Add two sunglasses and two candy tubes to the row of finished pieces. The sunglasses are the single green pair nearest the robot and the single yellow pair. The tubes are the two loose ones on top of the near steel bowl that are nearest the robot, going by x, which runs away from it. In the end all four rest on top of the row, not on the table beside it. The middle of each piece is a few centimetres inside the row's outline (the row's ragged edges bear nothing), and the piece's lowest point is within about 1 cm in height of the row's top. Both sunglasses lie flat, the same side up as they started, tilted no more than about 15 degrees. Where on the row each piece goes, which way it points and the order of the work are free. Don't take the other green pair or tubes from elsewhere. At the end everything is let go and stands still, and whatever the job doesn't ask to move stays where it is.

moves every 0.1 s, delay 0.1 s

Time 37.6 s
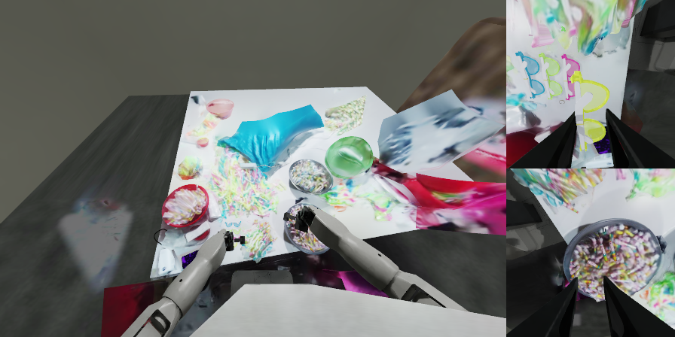C553 R560728309500600500531500595036e614640222 L456760290499600501514501401039e421649204 E500553

L544499495499487498490
L543500497500487498490
L540500498500487499490
L541500498499488499490
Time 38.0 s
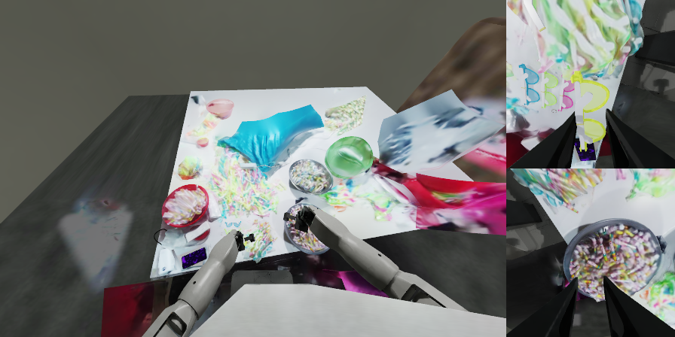C553 R560728309500600500531500595036e614640221 L470760289500600501529501404039e432652202 E500553

L542501497499487499490
L541501497500487499490
L542501496499487499490e552503491
L543502494499487499490e556501491
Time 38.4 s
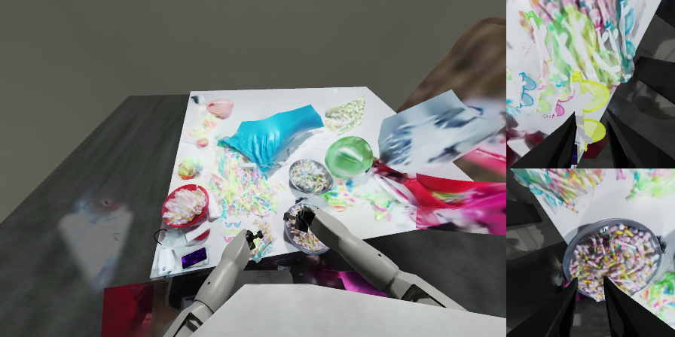C553 R560728309500600500531500595036e614640221 L485760290500600502547501412039e447654201 E500553

Re500500501 L531501495499491499490e534500496
Re500500501 L521500494498497498490e508500501
Re500500501 L505500497e491501504
L504502501500494501490
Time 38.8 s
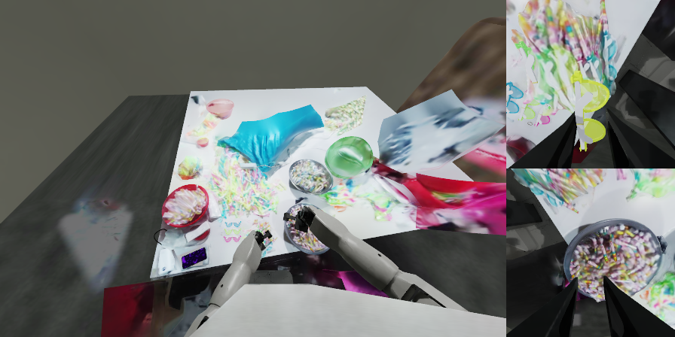C553 R560729309500600500531500595036e614640221 L496760287503600500553498416039e458654200 E500553

Re500500501 L503501505501495502490e508500503
Re499500501 L510500500e501500503
Re499500500 L510499497e492501504
Re499500501 Le488501506
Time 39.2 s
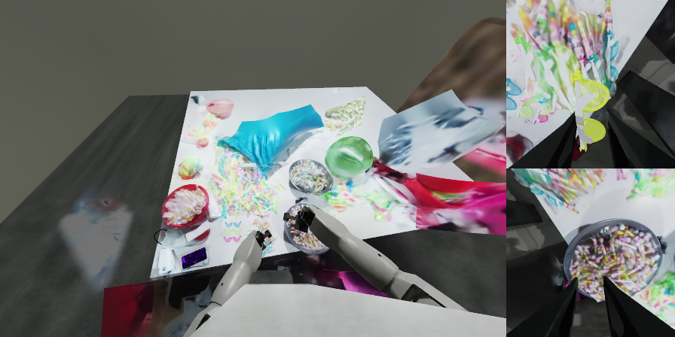C553 R560729309500600500531500595036e614640221 L498760287501600500557499418039e457654201 E500553

L500508504500496501490
Re500500501 L500509504500496501490e505500507
Re499500501 L509504499e499500506
Re499500500 L513498497e491500505
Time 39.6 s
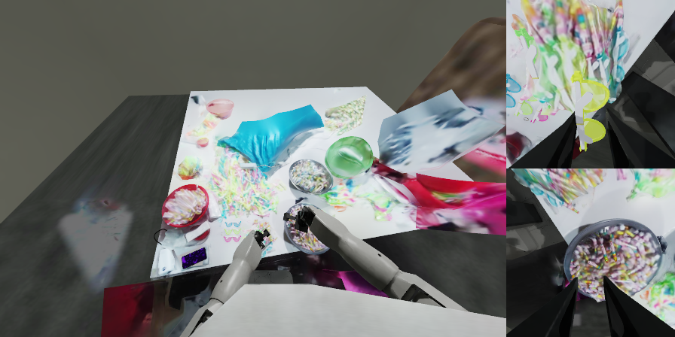C553 R560729309500600500531500595036e614640221 L496763288500600500560500420039e457654203 E500553

L510505501500498500490
Re500500501 L503506503e502500506
Re500500501 L502504500e496500506
L512505497500498499490
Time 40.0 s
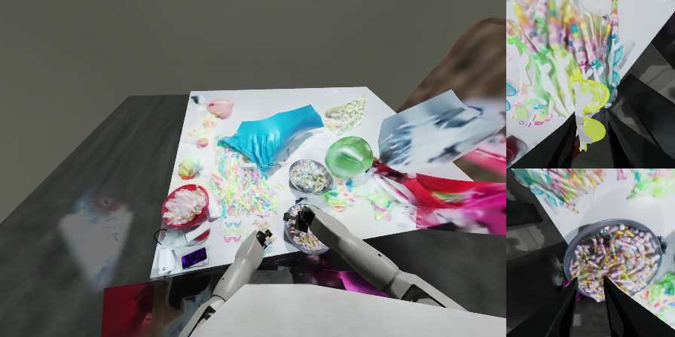C553 R560729309500600500531500595036e614640221 L499764288500600500562500421039e457654205 E500553

Re499500500 L507505499e502500505
L507505499499498500490
Re500500501 L508502499e499500506
L504506501
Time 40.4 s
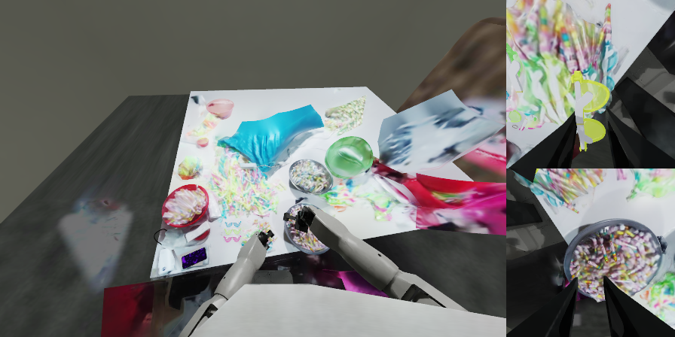C553 R560729309500600500531500595036e614640221 L501766288500600500564500423039e458654207 E500553

L503509500
Re499500500 L503507498e501500504
L507506498
L505506500
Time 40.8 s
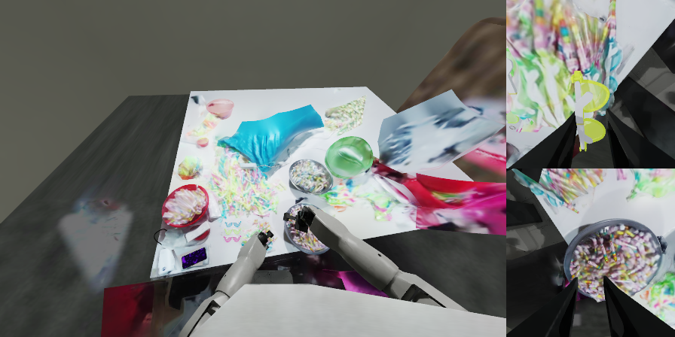C553 R560729309500600500531500595036e614640221 L501769288500600500564500423039e459654208 E500553

Re500500501 L505504501e501500504
L506502500
L504504500
L504506500
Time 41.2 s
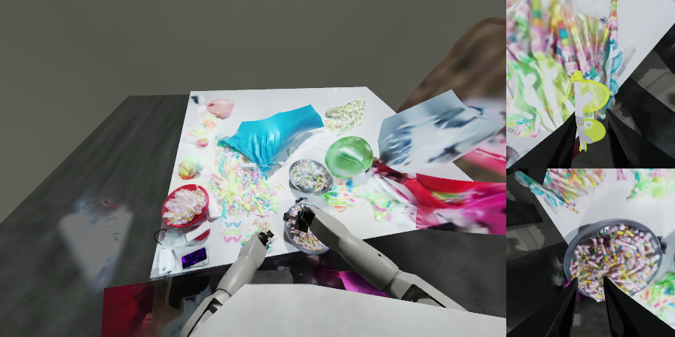C553 R560729309500600500531500595036e614640221 L501771288500600500564500423039e459654210 E500553

L505507499
L506504499
L505501500
L504500501
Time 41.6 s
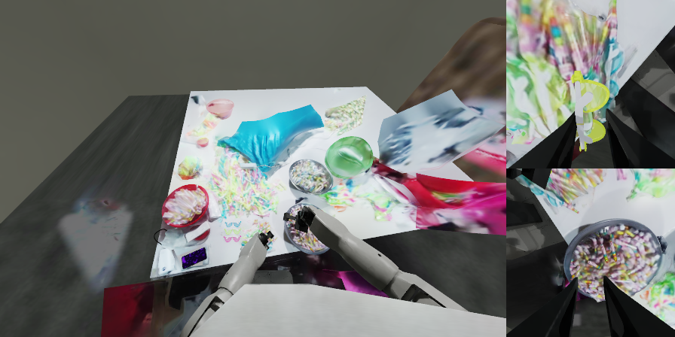C553 R560729309500600500531500595036e614640221 L502773288500600500563500423039e461654211 E500553

L503500501
L503499500
L503499500
hold
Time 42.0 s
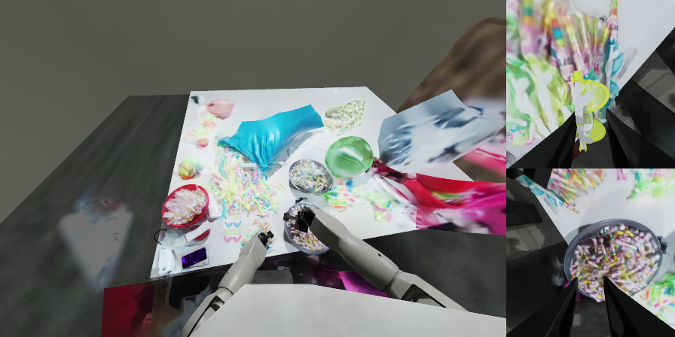C553 R560729309500600500531500595036e614640221 L502773288500600500564500423039e461654211 E500553

hold
L501500500500500500525
L500500500500499500525
L500500500500499500522
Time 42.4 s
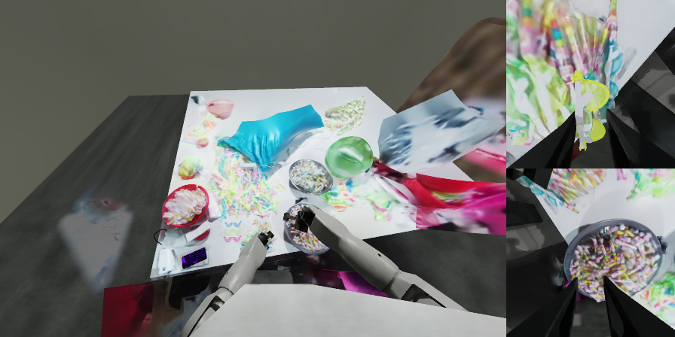C553 R560729309500600500531500595036e614640221 L502773288500600500564500423059e461654211 E500553

L501500500500500499505
hold
hold
hold
